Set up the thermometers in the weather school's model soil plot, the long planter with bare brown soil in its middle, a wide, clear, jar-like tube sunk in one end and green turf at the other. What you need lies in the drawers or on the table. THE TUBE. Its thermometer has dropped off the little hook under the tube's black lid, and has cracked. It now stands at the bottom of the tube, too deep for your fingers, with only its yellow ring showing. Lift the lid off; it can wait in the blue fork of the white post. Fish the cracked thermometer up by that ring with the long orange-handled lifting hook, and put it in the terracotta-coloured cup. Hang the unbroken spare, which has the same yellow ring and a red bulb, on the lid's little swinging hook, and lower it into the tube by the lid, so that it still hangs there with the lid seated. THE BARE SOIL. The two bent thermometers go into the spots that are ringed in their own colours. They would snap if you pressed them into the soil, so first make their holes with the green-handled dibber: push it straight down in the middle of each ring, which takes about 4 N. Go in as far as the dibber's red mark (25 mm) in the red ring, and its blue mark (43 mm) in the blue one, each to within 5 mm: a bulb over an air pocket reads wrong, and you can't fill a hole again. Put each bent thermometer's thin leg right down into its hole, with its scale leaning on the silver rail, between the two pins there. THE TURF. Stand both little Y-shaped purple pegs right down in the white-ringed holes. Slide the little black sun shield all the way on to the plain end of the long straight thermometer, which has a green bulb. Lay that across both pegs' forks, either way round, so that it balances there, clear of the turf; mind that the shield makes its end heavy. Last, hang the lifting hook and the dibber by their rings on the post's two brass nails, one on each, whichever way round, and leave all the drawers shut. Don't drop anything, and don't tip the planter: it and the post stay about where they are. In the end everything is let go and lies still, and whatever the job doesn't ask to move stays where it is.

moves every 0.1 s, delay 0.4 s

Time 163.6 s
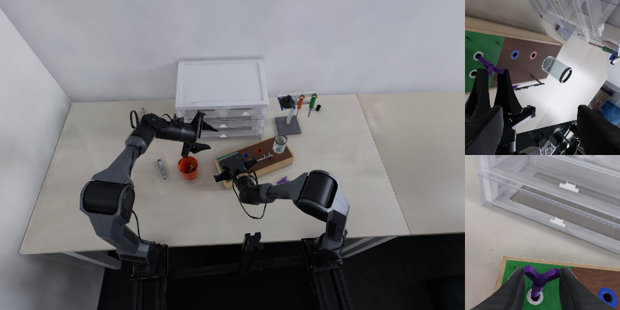C560 R497717374474551582590483540027 L486687382576559525536428560060

hold
hold
R499501499
R498501499
hold
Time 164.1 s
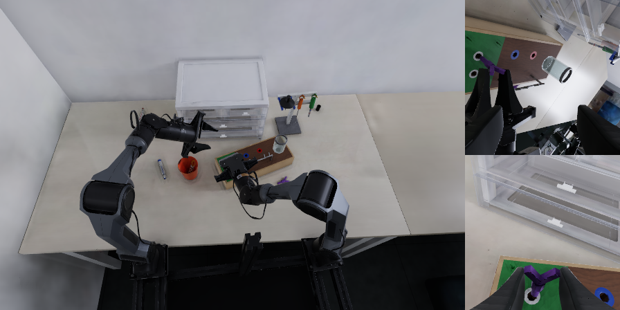C560 R498717374474550583590481539027 L486687382576559525536428560060

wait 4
R500501501
R500503501
R500505501
R499506501
R499507501
R499508500
R499509500
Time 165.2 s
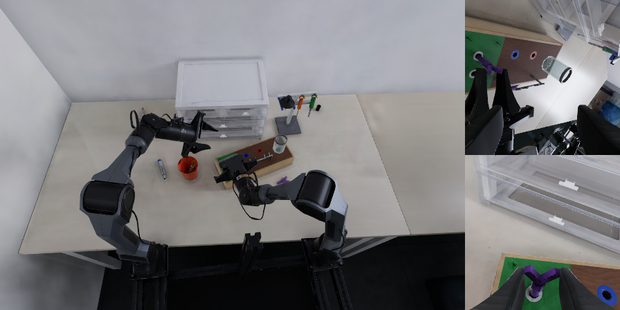C560 R498719374475551582590481539027 L486687382576559525536428560060

R500507500
R500504500
R500502499
hold
hold
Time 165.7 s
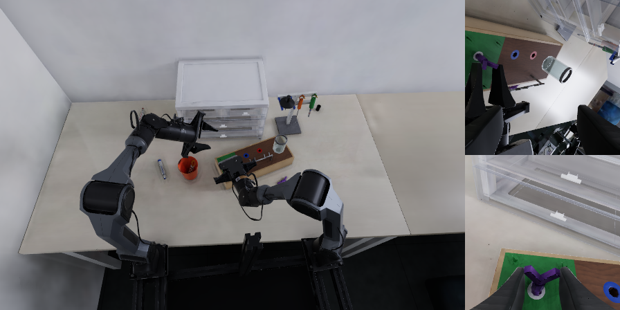C560 R497722374475550583590481539027 L486687382576559525536428560060

R501503500
R500505500
R500504500500499500516
R500503499500499500516
R500501499500499500510
hold
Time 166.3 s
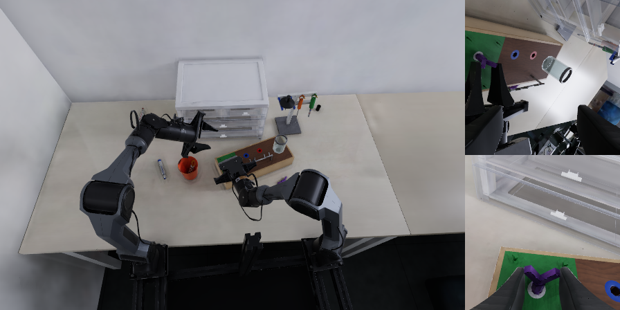C560 R497722374475550583590481539027 L486687382576559525536428560060

hold
hold
hold
hold
hold
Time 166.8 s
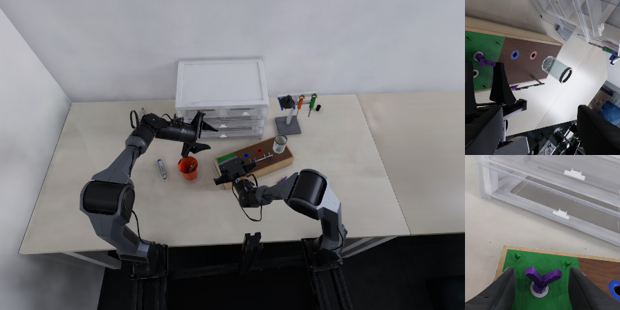C560 R497723374474550582590481540042 L486687382576559525536428560060

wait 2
R504495490
R508490479
R509481474499501503500
R509473474499502506500
R507462484499502512500
R505454492498501518500
R506454497495500522500
R508458499492500523500
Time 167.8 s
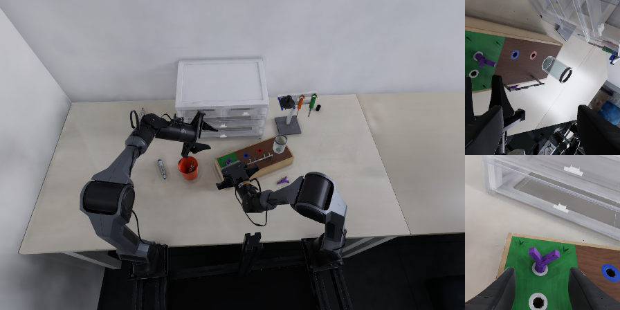C560 R499720367473551582590483541042 L486687382576559525536428560060

R514470499489500522500
R518478498487501520500
R524488497485502519500
R527494497483503518500
R530498497482504516500
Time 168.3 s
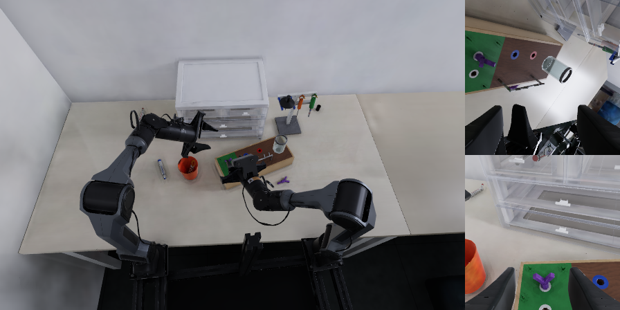C560 R503703365462546580592508539042 L486687382576559525536428560060

R531500496482505515500
R531501496482506514500
R531501496482507514500
R531501496482509514500
R532500496482509513500
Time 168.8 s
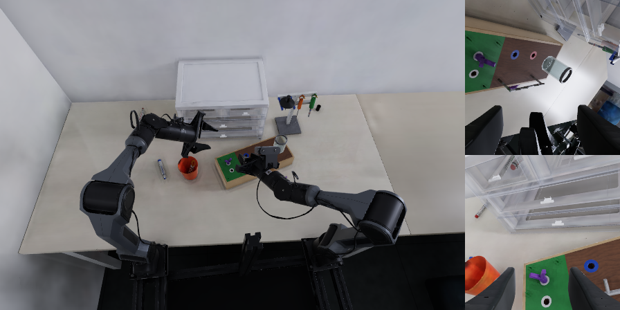C560 R515698366454552572588539527042 L486687382576559525536428560060

R532500496483510512500
R531500495482512512500
R530500495482513511500
R531500496482513510500
R530497498483513509500
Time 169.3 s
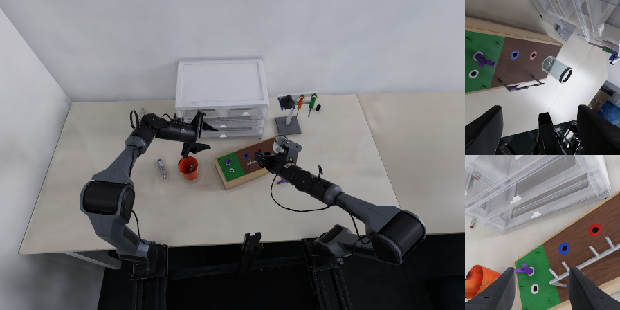C560 R530698367454561565581558503042 L486687382576559525536428560060

R529495498484513509500
R528496497483514508500
R528497497483514507500
R526500497482513506500
R524503497481512505500
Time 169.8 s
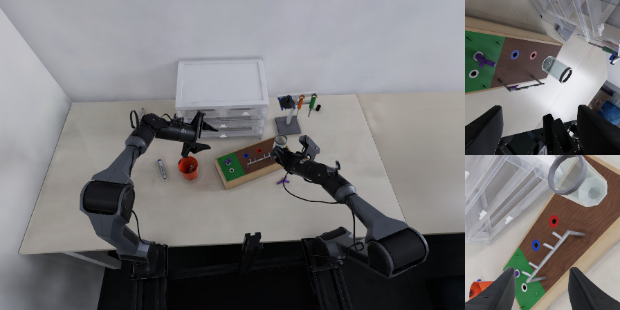C560 R544699367457570557570566471042 L486687382576559525536428560060

R520509497479511504500
R518513497478511504500
R515518497477509504500
R513521497477508504500
R509525497476506503500
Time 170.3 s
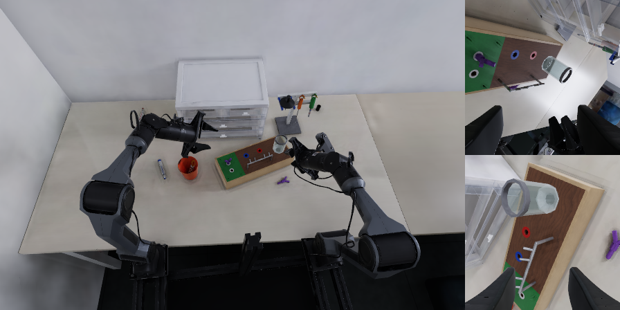C560 R555700368462580547556560443042 L486687382576559525536428560060

R506527497476505502500
R503531497476504502500
R502533497475503502500
R500522497483501502500
R500520497485501501500
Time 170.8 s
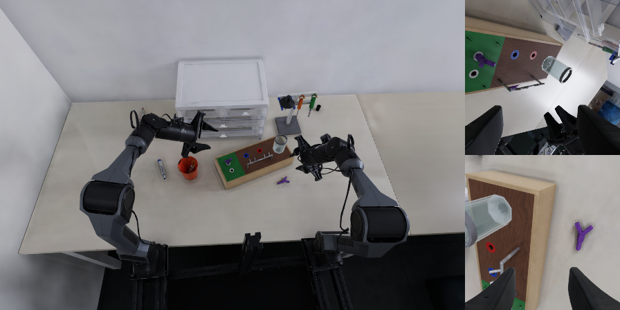C560 R561709368465590524546539420042 L486687382576559525536428560060

R499518497486501501500
R499519498485501501500
R499513497488500501500
R498511498492499501500
R497509498494499501500
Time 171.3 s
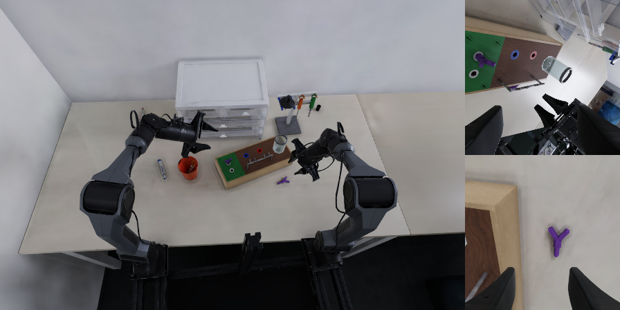C560 R562721369465594501543517411042 L486687382576559525536428560060

R497508498495499501500
R498507499496500501500
R498507499497500501500
R498507500
R498507500498500501500
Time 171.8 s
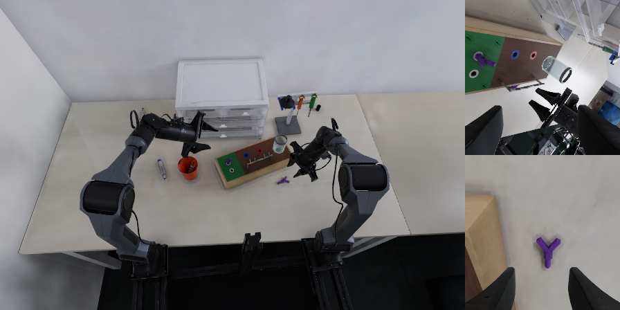C560 R563728369466593490542506409042 L486687382576559525536428560060

R497505500
R497503500
R497501499
R497500499
R497499499
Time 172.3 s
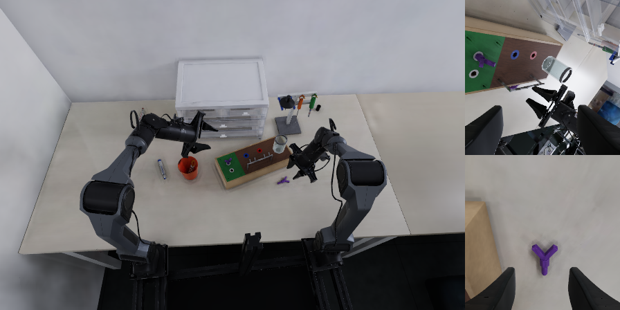C560 R563731369466593487541503409042 L486687382576559525536428560060

R497499499
R497500499
R497500499
R497499499
R497499499
R497499499
R497499499
R497499499
R498500499
R496509497499499501500
R494516496498498501500
R494516496
R494515497
R494513498
R495513498500499501500
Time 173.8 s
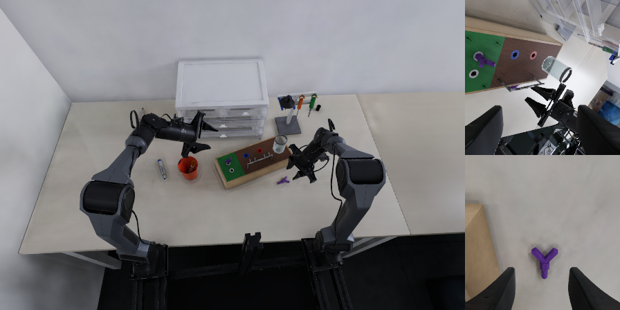C560 R562733368466593486542501409042 L486687382576559525536428560060

R496512498
R496510498
R496509498
R497507499
R497507499
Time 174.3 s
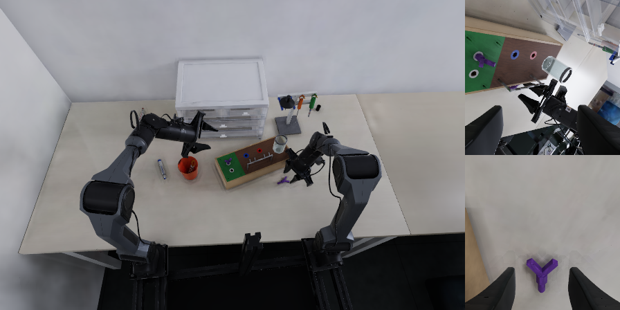C560 R561739367466593484543501410042 L486687382576559525536428560060

R498508499
R498506499
R498504499
R498502499
R499501499
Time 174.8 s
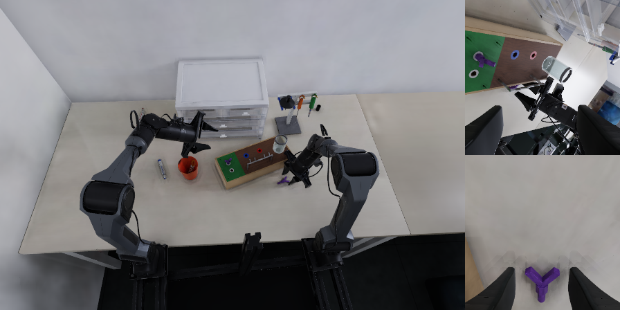C560 R560742367466593484544501410042 L486687382576559525536428560060

R499501499
R499501499
R499501498
R499501498
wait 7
R500501499500500500495
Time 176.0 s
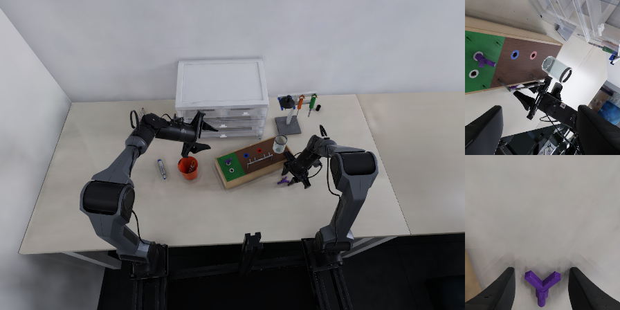C560 R559743367466593484544501410042 L486687382576559525536428560060

R500501499500500500495
R500501499499500500492
R500500500499500500492
R500500501500500500492
R500500502500500500492
R500500502500500500492
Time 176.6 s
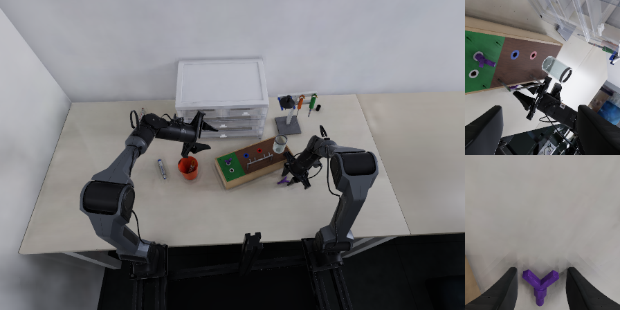C560 R559743366466593484544501410037 L486687382576559525536428560060

R500500502500500500492
R500500502501500500495
R500500503501500500495
R500500502500500500506
hold
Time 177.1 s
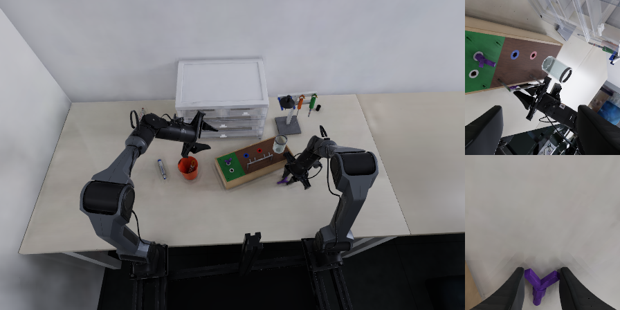C560 R559743366465592484544501410027 L486687382576559525536428560060

hold
R500500502
R500500503
R500500502
R500500502
R500500502
R501500502
R501500502
R500500502
R500500502
R500500502
R500488499
R500476495502500500500
R494470492508496500500
R488468490514492500500
R485475488517488500500
R483480491520487499500
R483483496522487499500
